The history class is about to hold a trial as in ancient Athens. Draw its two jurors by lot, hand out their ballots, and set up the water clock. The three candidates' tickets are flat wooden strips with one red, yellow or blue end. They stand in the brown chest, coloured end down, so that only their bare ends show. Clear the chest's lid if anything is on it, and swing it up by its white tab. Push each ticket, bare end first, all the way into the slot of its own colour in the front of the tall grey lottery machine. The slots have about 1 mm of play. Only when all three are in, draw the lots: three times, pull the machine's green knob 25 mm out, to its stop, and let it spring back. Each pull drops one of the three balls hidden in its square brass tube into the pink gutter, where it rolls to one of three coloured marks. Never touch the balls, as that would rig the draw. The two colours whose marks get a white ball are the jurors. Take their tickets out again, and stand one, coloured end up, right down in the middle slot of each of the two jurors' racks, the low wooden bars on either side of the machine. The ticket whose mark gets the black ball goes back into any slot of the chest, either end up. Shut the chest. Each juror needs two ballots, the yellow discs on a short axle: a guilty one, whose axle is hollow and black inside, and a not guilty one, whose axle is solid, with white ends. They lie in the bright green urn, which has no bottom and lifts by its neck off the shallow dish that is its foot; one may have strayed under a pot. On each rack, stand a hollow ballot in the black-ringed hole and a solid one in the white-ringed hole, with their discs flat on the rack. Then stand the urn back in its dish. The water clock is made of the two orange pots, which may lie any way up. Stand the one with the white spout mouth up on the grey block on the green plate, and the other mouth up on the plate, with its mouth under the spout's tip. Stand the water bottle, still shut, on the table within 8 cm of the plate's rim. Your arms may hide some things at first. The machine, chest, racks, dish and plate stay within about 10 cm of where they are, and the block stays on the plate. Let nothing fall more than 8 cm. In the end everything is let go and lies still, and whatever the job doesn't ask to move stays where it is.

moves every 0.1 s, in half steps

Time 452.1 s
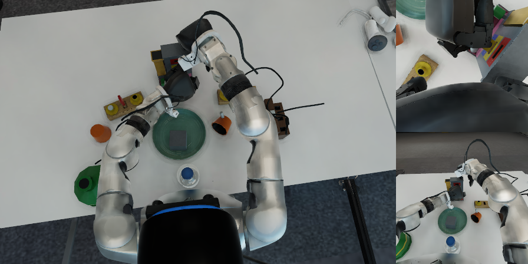C573 R500639351500600496432503574085e528607290 L487665348489575566598499518021e456630279

R502520491493500496500 L500502490494500500490
R502520491493500496500 L503502479487500499490
R502520491493500496500 L506502468489500497490
R504518493493500496500 L509506463491500496490
R504520493493500496500 L512506464495500497490
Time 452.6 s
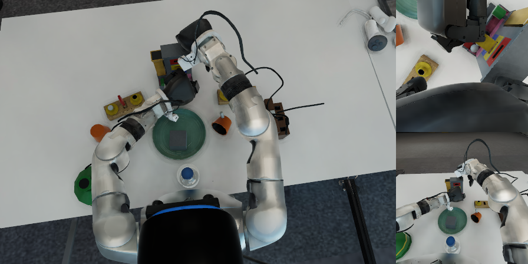C573 R500639350500600496432503573085e528607290 L487666343488577562598500518021e450629278

R502520493493500496500 L509502477
R502520493493500496500 L508500482
R502520493493500496500 L506500484
R502518493495500495500 L508498482
R502518493495500497500 L508498482
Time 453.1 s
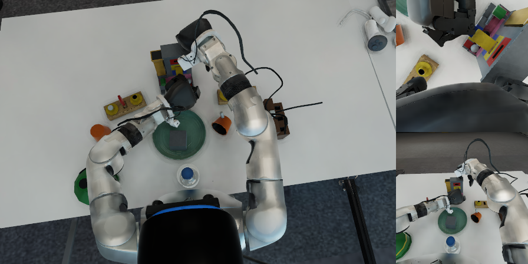C573 R500639350500600496432504573085e528607290 L487666339488578561598501518021e447630276

R502518493495500497500 L508496484
R505518495495500497500 L507494488
R505518495493500496500 L504494493
R505518495493500496500 L503496497
R504518493493500496500 L502496500
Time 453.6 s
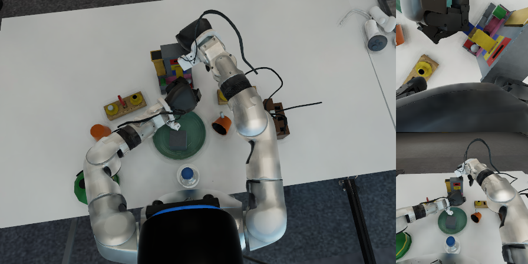C573 R500639350500600496432504573085e528607290 L488666337488578561598501518021e445630275

R502518491495500497500 L502496500
R502520493495500497500 L502496500
R504520493495502497500
R505520495493502496500 L500496502
R502520493493500496500
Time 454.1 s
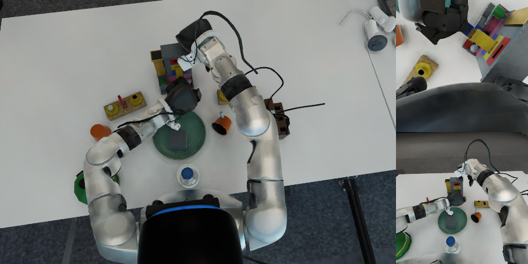C573 R500639350500600496433503574085e529607290 L488666337489578561598500518021e445631275

R505520495493500496500
R502520491493498496500
R502520493493500496500
R502504493493500496500 L507490478500508494490
R504486493495500497500 L512480456501514489490
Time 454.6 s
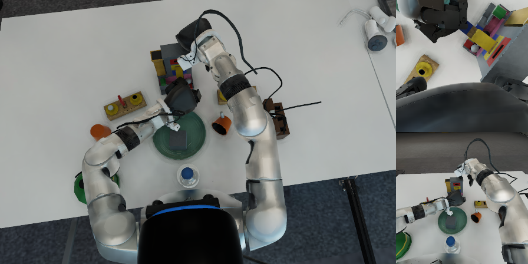C573 R500639350501600494432505574085e527607290 L488665335491578562599498516021e443630274

R502472493495500497500 L520468437503520487490
R499460496 L527462434502522485490
R499464502 L531454424503528481490
R503478503 L533450418504532476490
R512476474491488523495 L537436408507540471490
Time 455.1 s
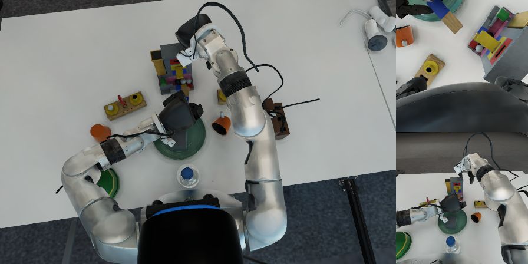C573 R501635349502600491432508573085e528605289 L492657319512577563599485498021e433628268

R521462445482474546495 L540426404506546468490
R524456422476462562488 L541420401505552464490
R498458410475452566489 L541420399503554462490
R501448411478452567484 L539418402503554460490
R507440414478454569488 L538416404503554460490
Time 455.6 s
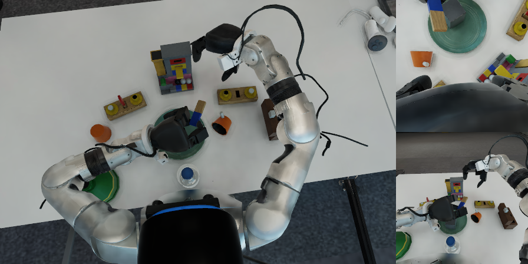C573 R509629334466589468418489556072e551606286 L499639300554563555584462462021e427624263

R514438414479456571484 L537414408504558458490
R514436416479456573488 L534410413504560458490
R519434417480458571484 L530404437503562456490
R523432420480460571488 L526400456503564454490e530498540
R527432419480460571484 L514438482499540469490e526504529
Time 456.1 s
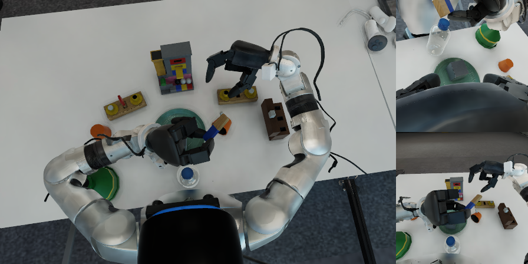C573 R515620316443555439418458538051e560614281 L507618285589537525543444429021e429622267

R529436419481460573488 L501474498497518486490
R531436418481462573484 L497494503
R531436418480462571488
R520450446489474548492
R510464475498486525500e504514493
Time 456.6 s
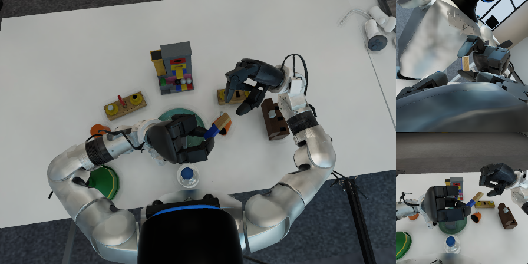C573 R520611301444519419434431530035e565621275 L507616285592534521538442428021e430622268

R504480493502496510500
R503488497
R501492498
R501492498
R501494498
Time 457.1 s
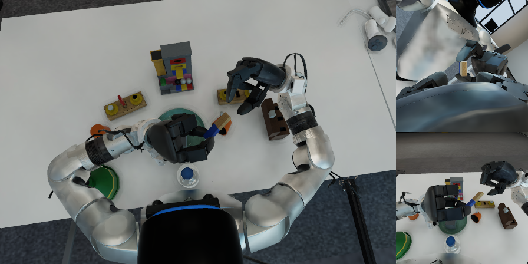C573 R521609301445517419436428528035e565622275 L507616285592534521538441428021e430622268

hold
hold
hold
hold
R494502491502502500500
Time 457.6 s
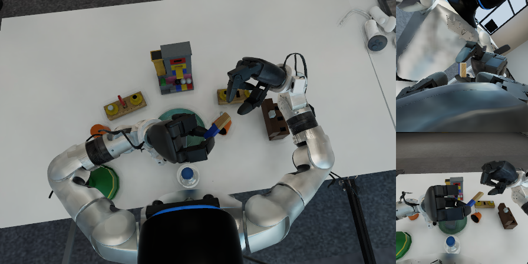C573 R521609300444517419437428528035e565622275 L507616285592534521538441428021e430622268

R485506483504500499500
R488506484
R486506485503498497500
R488506484503500497500
R487506483
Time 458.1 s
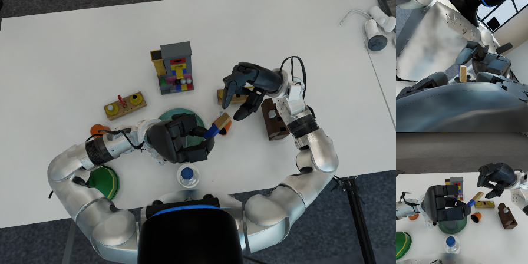C573 R518609297445520419436428526035e567622273 L507616285592534521538441428021e430622268

R491506490
R492504492502500500500
R489506490
R488506486503498497500
R488506486
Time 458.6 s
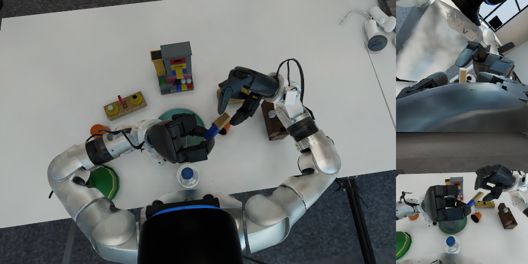C573 R516610295445522419435428525035e568622272 L507616285592534521538441428021e430622268

R494504491
R497502497
hold
hold
R500502500500502500466
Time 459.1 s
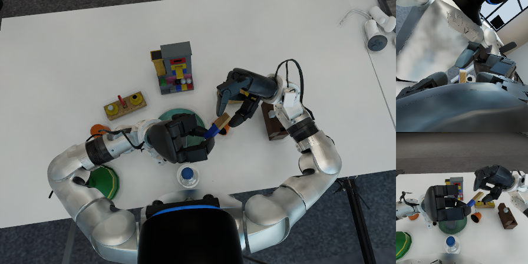C573 R516610294446523419434429524029e568621272 L507616285592534520538441428021e430622268

R500502500500502500466
R500502500500500500479
hold
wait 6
L500500500500500500527
L500500500500500500527
